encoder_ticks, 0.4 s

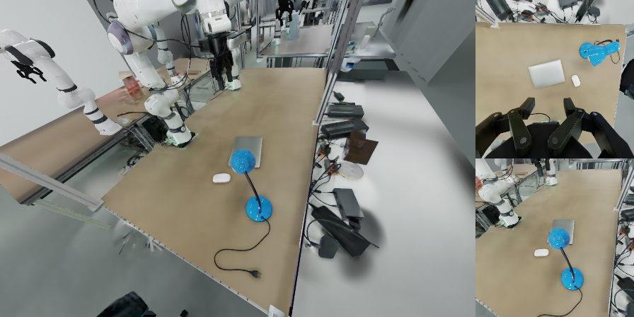R joints 3 -6 -4 -94 -1 89 -2, 522 -16 486, 2 0 -100, 2 -100 0, 63. Camera 881 -598 745, -36 56 -75, 90 41 -12
2079,1982,2003,977,2037,3060,2029,63

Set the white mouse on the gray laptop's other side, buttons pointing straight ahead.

2070,1963,1989,895,2035,3122,1980,63
